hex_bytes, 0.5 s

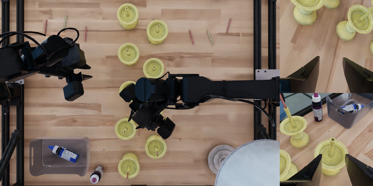R -17 709 -89, -56 59 -58, -71 1 70, 28. L -169 728 68, 59 80 -8, 27 -29 -92, 28. Camera 852, 0 100 0, 100 0 0

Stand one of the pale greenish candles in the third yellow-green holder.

7F88148038027D7800A077776F17CC88E79A6EC959
